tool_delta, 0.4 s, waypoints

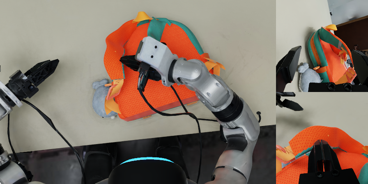R -30 736 197, -86 41 30, 33 2 94, 0. L -207 769 199, 69 18 70, 45 -87 -21, 82. Camera 914, 0 99 17, 100 0 0

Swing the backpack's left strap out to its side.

R510500511490497504500 L502491496504501500501
